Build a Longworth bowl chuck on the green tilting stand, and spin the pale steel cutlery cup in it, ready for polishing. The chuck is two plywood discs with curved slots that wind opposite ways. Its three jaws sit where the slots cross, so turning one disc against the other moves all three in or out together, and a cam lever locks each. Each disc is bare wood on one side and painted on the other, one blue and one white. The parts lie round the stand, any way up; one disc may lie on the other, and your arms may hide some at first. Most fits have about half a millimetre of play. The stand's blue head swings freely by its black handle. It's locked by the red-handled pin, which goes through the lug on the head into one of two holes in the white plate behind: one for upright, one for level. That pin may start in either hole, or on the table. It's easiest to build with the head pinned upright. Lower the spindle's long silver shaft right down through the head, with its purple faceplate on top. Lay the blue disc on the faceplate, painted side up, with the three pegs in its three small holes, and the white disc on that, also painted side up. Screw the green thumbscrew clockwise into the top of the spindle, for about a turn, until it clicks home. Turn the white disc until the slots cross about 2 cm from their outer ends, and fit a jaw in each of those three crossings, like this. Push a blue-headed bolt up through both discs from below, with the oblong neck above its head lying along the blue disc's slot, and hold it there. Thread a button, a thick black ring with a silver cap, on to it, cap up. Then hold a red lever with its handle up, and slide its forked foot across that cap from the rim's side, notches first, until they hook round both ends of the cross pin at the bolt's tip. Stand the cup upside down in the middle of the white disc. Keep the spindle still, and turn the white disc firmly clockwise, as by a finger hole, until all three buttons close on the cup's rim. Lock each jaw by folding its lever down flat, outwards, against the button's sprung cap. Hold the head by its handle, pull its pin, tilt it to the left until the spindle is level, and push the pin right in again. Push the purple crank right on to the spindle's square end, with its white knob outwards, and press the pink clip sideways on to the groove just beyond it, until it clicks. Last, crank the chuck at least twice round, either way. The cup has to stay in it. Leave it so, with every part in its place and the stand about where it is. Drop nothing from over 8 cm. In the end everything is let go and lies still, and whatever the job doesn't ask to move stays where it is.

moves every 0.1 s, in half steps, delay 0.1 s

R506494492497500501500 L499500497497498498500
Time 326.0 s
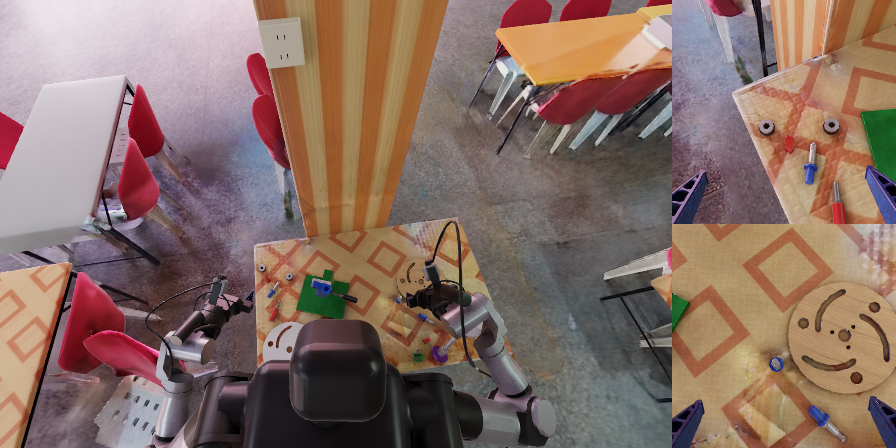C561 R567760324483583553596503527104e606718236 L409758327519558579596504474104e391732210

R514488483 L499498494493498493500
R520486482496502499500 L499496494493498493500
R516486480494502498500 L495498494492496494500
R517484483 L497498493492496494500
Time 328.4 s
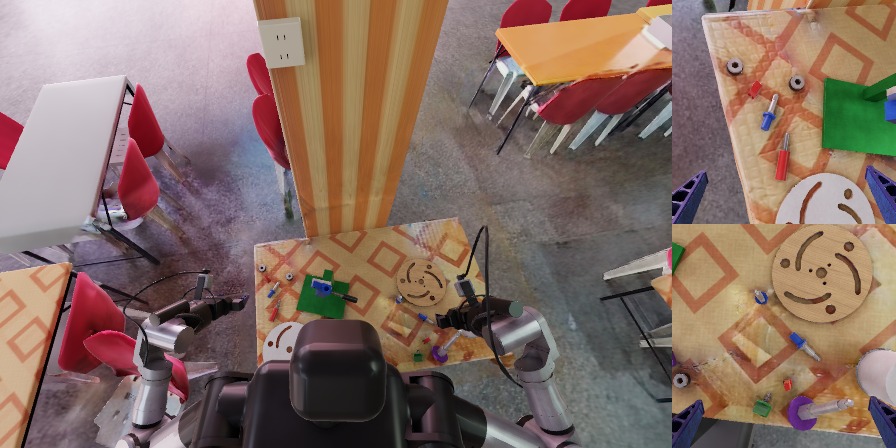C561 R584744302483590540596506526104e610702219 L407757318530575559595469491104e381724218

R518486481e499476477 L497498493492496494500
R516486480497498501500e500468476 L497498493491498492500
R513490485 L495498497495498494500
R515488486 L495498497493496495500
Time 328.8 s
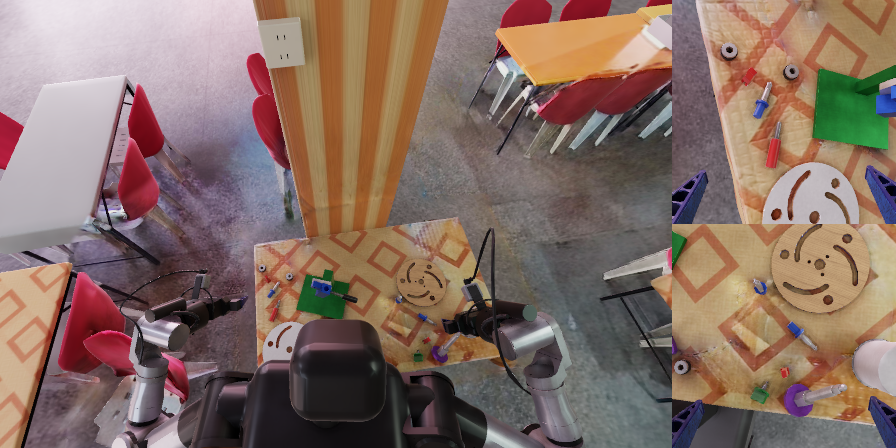C561 R588742298483590539596507527104e609699215 L406757317532577555593465495104e380723219

R515486481498498499500 L498498492492496494500
R515486481e494478477 L497496493493496493500
R515486481501498498500e493472471 L497498493493496493500
R519486479 L496498495492496494500
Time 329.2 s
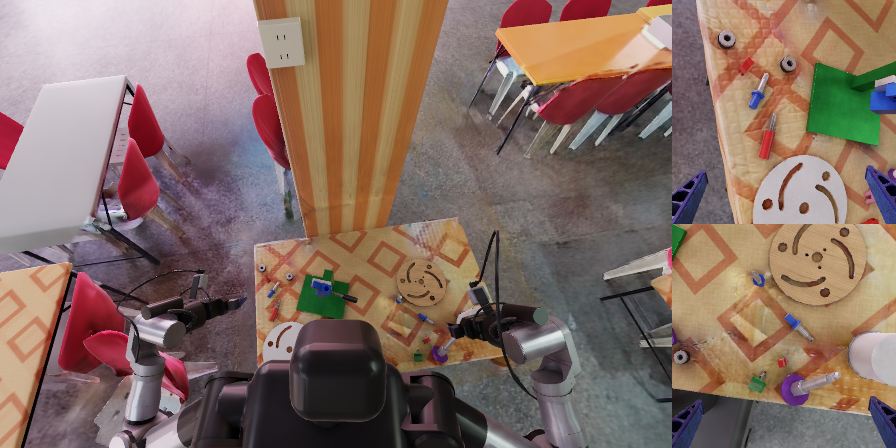C561 R590739294483591538596506529104e609697212 L406757315535578552592460499104e378722220

R518486481500498500500 L496496495490498493500
R512488486 L498496496493498495500
R512488486500498500500e494474481 L496498495493496495500
R515488481499496497500e491470474 L497498493493498493500
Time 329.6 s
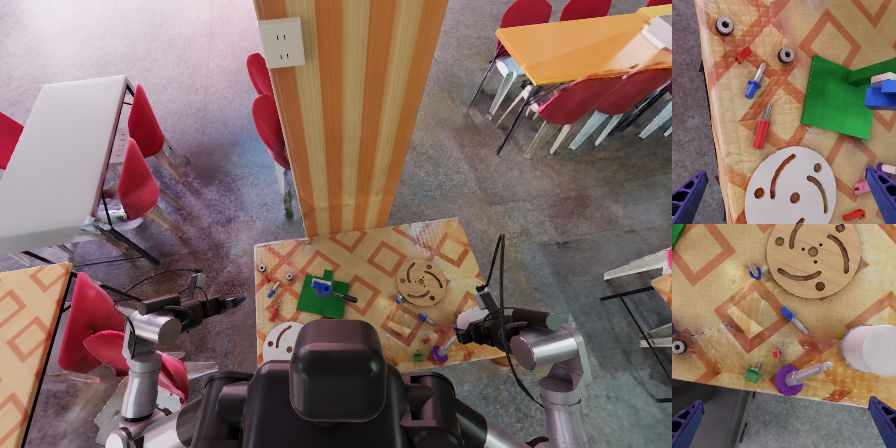C561 R593736291482591538595506531104e607695209 L406756313537580548590456504104e377720222

R519486479 L496498495493496493500
R516486480500496500500 L496498495492496494500
R516486480 L497496493492498494500
R515486481501498498500e490474476 L497498493493496493500
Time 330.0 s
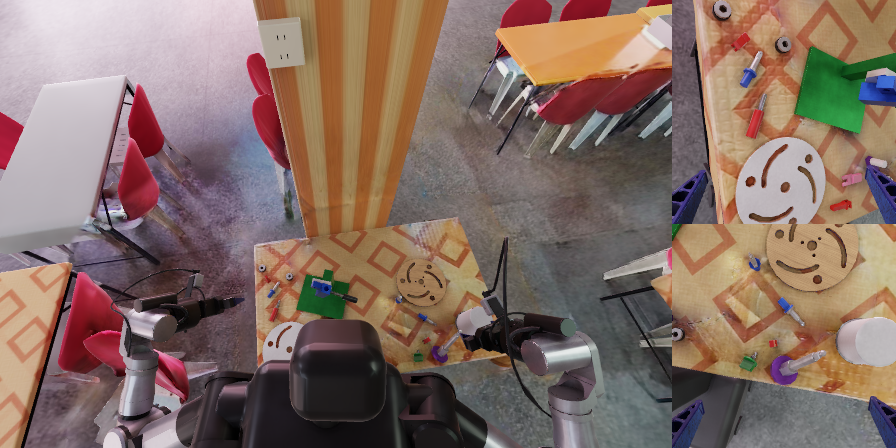C561 R597733286482591537594505533104e606692205 L406756312540581544587452508104e376719223

R512488486e490464476 L496498495495496494500
R513490485499498497500 L496498495493498495500
R512490486 L498498496493498495500
R512490486500496500500 L499498494493498495500
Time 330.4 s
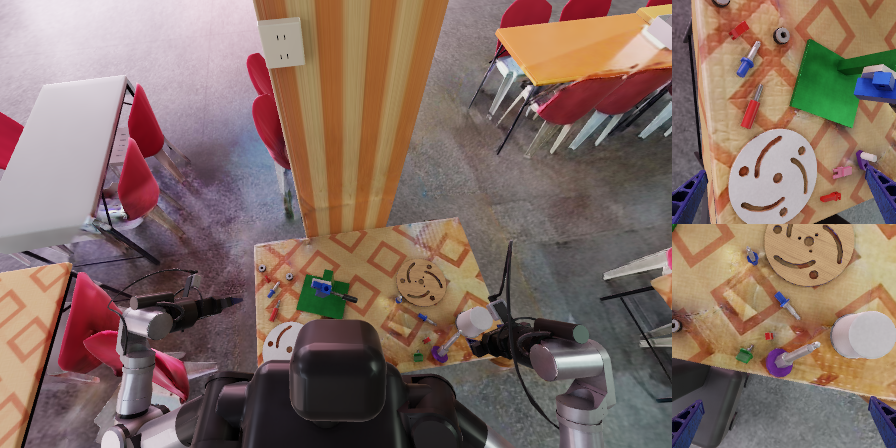C561 R599731283483591537593503536104e604687201 L405756311543581541585449513104e376718224

R510490485e490474483 L499498494493498495500
R511490488501498498500e489468480 L499498497496498495500
R511492488 L499500497496498495500
R507492490501498498500 L501500496495498497500
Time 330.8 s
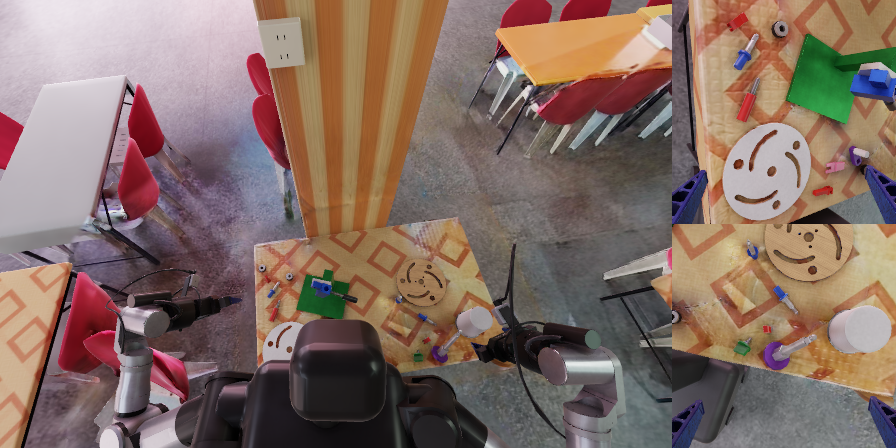C561 R601729281483591537593502537104e602685199 L405755310545581539583447515104e375717224

R506494492 L499500497495498497500
R506494492500498500500e492478490 L499500497
R506494492e491472489 L499500497497498498500e494486498
R507496493498498499500 L501498496e492484497
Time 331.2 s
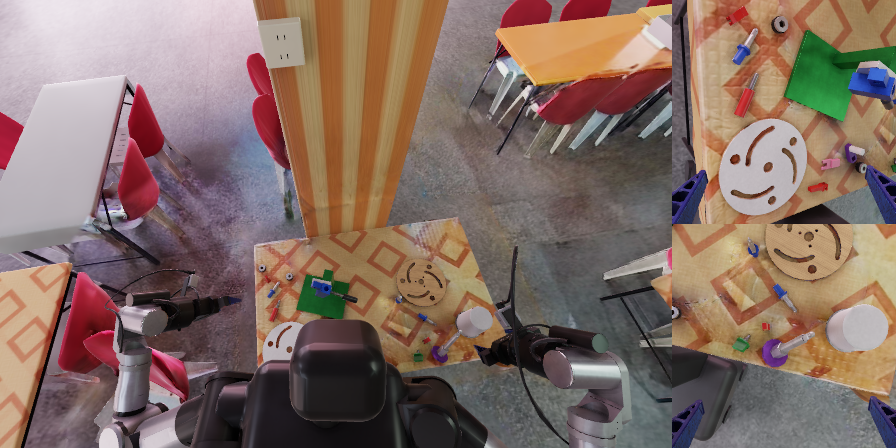C561 R602728279482591537592502539104e601683197 L405755309546581537582446517104e375717224

R505496496 L498500496497500498500
R503496495
R503496495 L500500500497498498500
R502496497e491482492 L501500498
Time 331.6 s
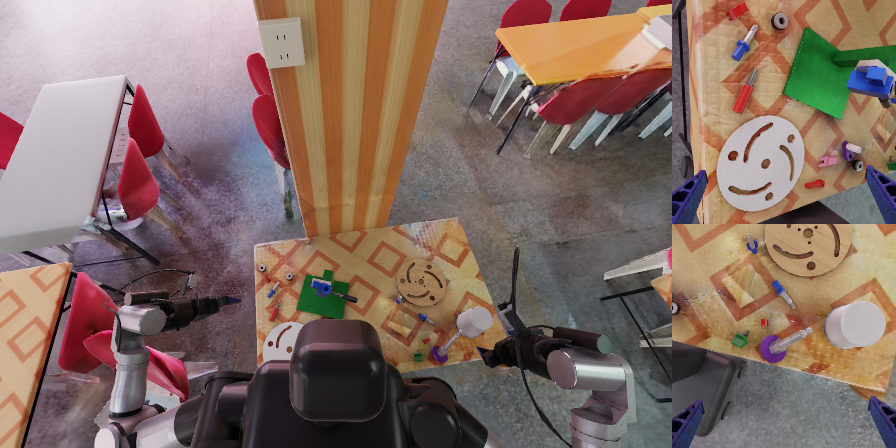C561 R603728278482591537592502540104e601681196 L404755309546581536581445519104e374715224

Re490478490 L501500496495500497500
L500500493493498495500
L497498493493496493500
L498498492493498493500
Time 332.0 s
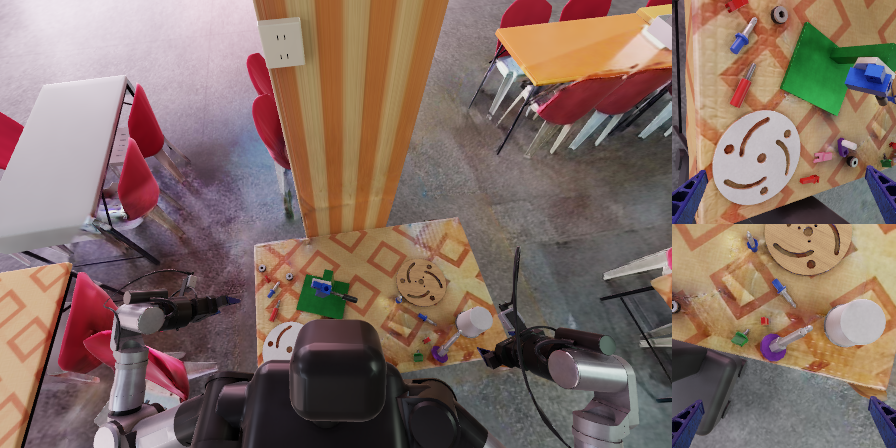C561 R603728278482592536592502540104e600679196 L404755308549581534579443523104e373714225

L497498493492498494500e492482502
L499498494492496494500e492478502
Re495490494 L497502493492496494500
Re495488494 L499502494493498495500
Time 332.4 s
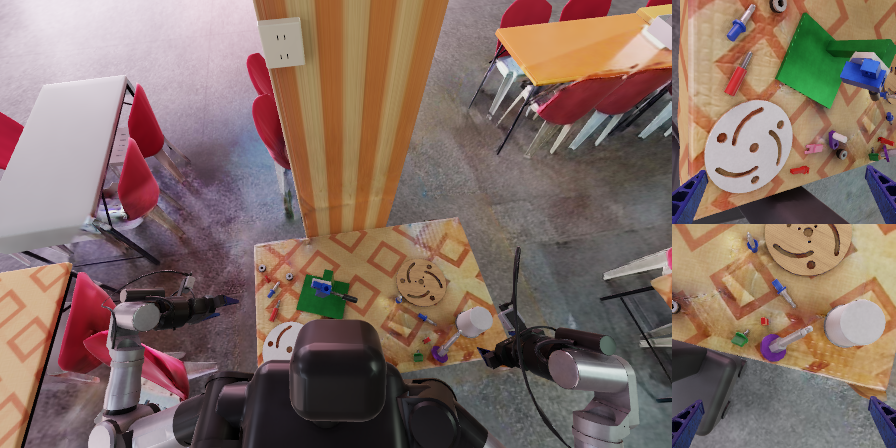C561 R603727278482591537592502540104e600678195 L404755306552580530576441527104e372712225

hold
hold
hold
hold
R504506501503504499460 L504510501503502502460
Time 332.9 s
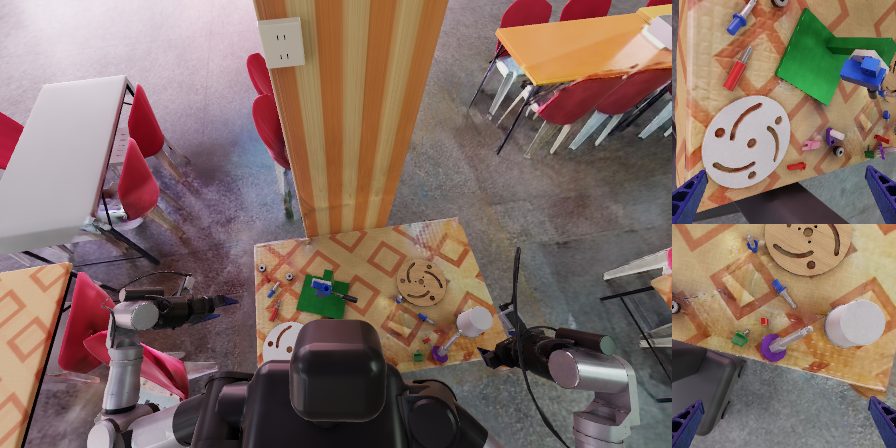C561 R604727278483591537592502539096e599678195 L404755306552580530576441528097e372712225

R508512503504508501460 L507522500505504506460
R508516503504510501460 L510528500505506506460
R507514505504510501479 L510528500505508506472
R507514505502510501491 L510528500504506508485
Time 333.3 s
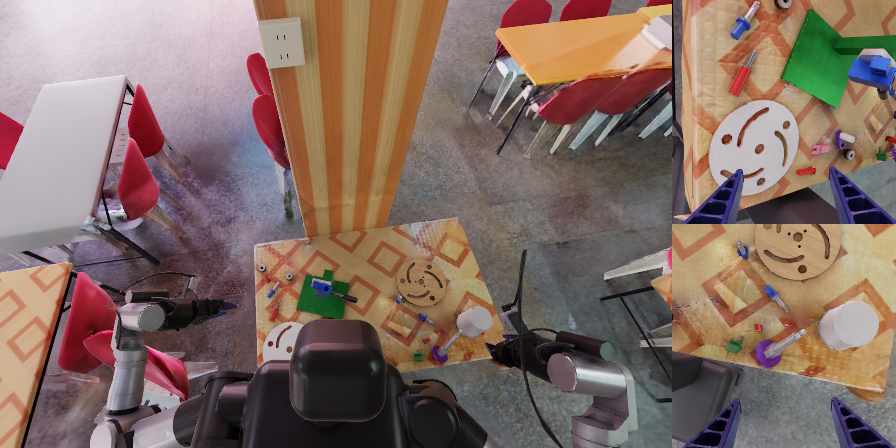C561 R605729279485590541594500534050e598679193 L405760306550581530579443523047e373713224

R508516503502512501500 L512528501504506508495
R506512502502508501500 L510520500502504504500
R506512502502508501500 L510520500503504502500
R508514503504510501500 L509524501505506506500
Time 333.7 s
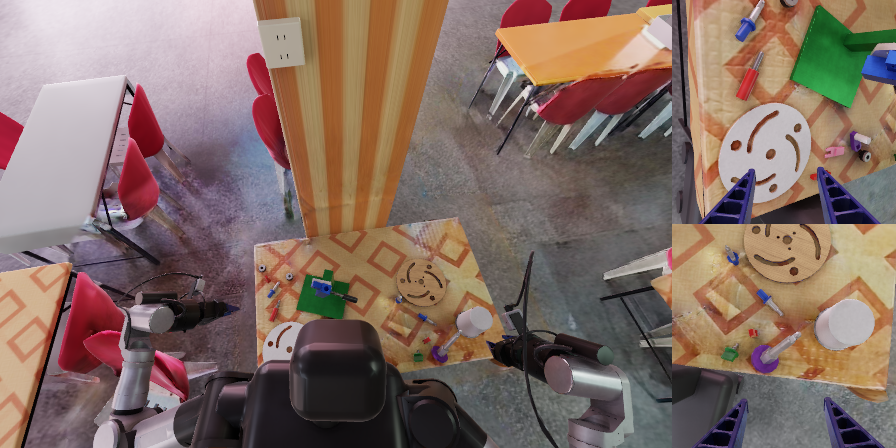C561 R607732280487589543596500527049e597680192 L407764307547583531582446519042e374715224

R508516503504510501500 L510528500505506506500
R508516503503510499500 L512528501505506506500
R508516503503512499500 L512528501505506506500
R508516503503512502500 L512526501505506506500
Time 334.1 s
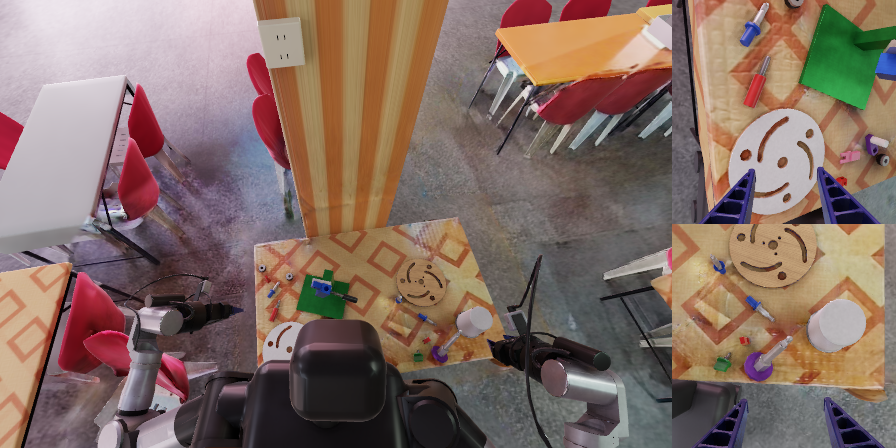C561 R609735281491588547598499519049e595681190 L408770307544584532586450514042e375717223

R504514501502508501500 L508520498504504505500
R506514502502508501500 L508520498504504505500
R506516502503508499500 L510524500505506506500
R509518501503510499500 L513526499505508506500
